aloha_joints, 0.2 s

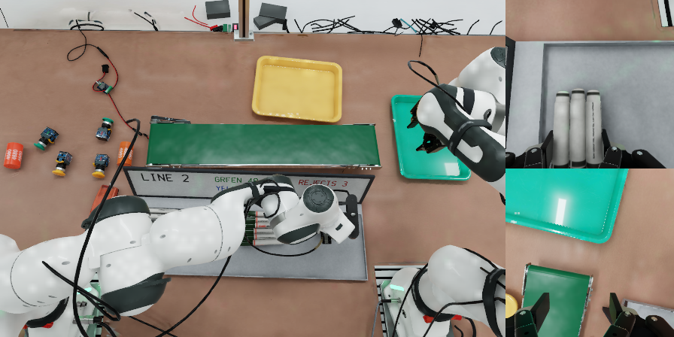R joints -31 -26 33 -146 18 123 70, 412 -495 241, 0 1 -100, -98 -17 0, 70. L joints -77 58 3 -70 -12 145 26, 198 -273 23, -2 -30 -95, -100 5 0, 52. Camera 7 3 1092, 34 -3 -94, -1 -100 3
[-1.342, 1.017, 0.049, -1.229, -0.211, 2.531, 0.451, 0.58, -0.546, -0.453, 0.584, -2.548, 0.310, 2.153, 1.226, 0.79]

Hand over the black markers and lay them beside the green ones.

[-1.340, 1.021, 0.046, -1.225, -0.212, 2.535, 0.457, 0.14, -0.546, -0.453, 0.584, -2.548, 0.310, 2.153, 1.226, 0.79]
